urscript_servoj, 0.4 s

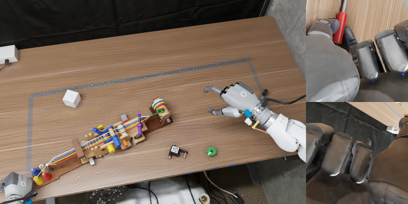R joints -89 -68 13 -115 -26 18 -14, 481 -211 225, 43 45 -78, -86 -7 -51, 57, tips -69 -129 234, -66 -198 235, -30 -145 134, -9 -147 131, 10 -153 122. L joints 102 42 -27 -110 103 -17 -6, 355 559 9, 18 71 -68, 98 -17 8, 10, tips -56 159 220, -57 178 222, -30 153 127, -9 155 123, 10 161 115. Camera 47 80 1131, 46 -9 -88, -19 -98 0
servoj([-1.5482, -1.1866, 0.2259, -2.0080, -0.4606, 0.3091, -0.2513]) # right
rq_move(102) # right
set_thumb([-0.069, -0.129, 0.234]) # right
set_index([-0.066, -0.198, 0.235]) # right
set_middle([-0.030, -0.145, 0.134]) # right
set_ring([-0.009, -0.147, 0.131]) # right
set_little([0.010, -0.153, 0.122]) # right
servoj([1.7742, 0.7395, -0.4676, -1.9117, 1.7967, -0.2924, -0.1134]) # left
rq_move(229) # left
set_thumb([-0.056, 0.159, 0.220]) # left
set_index([-0.057, 0.178, 0.222]) # left
set_middle([-0.030, 0.153, 0.127]) # left
set_ring([-0.009, 0.155, 0.123]) # left
set_little([0.010, 0.161, 0.115]) # left

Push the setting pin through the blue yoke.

servoj([-1.3757, -1.2572, 0.1087, -2.0482, -0.4334, 0.3220, -0.0920]) # right
rq_move(40) # right
set_thumb([-0.071, -0.123, 0.234]) # right
set_index([-0.068, -0.205, 0.235]) # right
set_ring([-0.009, -0.147, 0.130]) # right
servoj([1.8399, 0.7673, -0.5669, -2.0275, 1.7271, -0.3598, -0.1900]) # left
rq_move(255) # left
